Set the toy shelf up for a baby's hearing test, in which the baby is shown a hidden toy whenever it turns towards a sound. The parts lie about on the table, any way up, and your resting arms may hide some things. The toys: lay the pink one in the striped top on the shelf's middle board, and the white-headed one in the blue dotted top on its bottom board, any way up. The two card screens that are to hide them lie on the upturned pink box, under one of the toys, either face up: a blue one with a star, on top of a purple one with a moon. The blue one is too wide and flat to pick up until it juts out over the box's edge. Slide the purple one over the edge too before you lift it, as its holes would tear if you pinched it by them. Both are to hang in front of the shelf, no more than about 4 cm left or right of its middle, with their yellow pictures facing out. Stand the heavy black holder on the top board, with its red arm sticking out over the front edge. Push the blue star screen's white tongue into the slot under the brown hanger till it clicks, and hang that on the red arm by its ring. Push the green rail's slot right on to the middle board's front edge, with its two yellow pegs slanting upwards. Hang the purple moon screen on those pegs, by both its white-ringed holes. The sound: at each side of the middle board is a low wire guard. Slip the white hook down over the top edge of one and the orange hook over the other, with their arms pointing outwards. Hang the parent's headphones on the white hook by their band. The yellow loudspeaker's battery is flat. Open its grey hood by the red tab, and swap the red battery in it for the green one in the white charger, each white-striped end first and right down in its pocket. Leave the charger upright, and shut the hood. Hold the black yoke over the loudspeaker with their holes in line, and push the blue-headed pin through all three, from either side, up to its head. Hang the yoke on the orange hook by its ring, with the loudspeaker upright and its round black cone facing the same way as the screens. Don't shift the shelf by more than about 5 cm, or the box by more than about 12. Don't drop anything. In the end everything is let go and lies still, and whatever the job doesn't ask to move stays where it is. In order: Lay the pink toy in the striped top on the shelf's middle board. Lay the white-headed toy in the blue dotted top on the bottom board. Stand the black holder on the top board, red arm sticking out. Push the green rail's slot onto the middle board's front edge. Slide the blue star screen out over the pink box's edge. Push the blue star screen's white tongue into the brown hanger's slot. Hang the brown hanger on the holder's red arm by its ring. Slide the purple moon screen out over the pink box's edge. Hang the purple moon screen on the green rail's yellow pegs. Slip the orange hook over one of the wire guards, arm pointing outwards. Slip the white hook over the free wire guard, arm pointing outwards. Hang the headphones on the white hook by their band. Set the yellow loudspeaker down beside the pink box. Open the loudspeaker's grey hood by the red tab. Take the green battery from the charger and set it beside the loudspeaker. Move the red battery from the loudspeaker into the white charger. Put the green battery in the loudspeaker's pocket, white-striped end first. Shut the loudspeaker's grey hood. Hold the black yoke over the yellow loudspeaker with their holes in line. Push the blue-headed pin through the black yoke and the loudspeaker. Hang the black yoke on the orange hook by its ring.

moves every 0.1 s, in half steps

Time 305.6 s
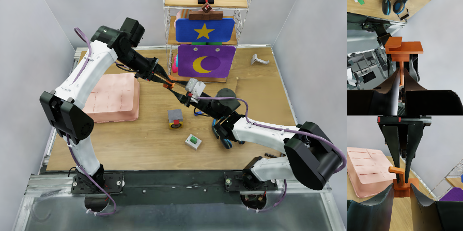C561 R494650360414481548551456574025 L497648360568572491554458573005

R500496500502500500476
R500496500502500500476
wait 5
L502498500502500498514
L502498500502500498514
L500500500502500498512
L500500498
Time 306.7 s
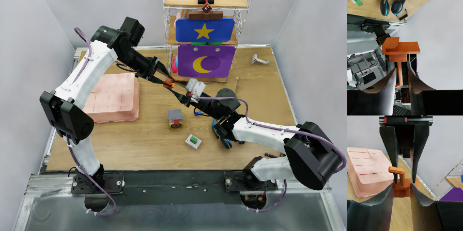C561 R494650360414481548551456574025 L498648361569572493553456572018

L498502496
L498502494
L498502494
L498502494
L498502494
L498502494
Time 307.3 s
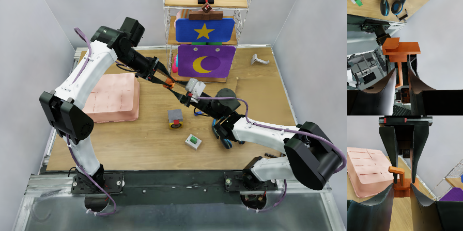C561 R494650360414481548551456574025 L498648361569572492553456573018

L498500496
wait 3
R528494505496500508490 L496500502
R557490513489502513490 L492498506498500502500
R585486518485502521490 L490498510
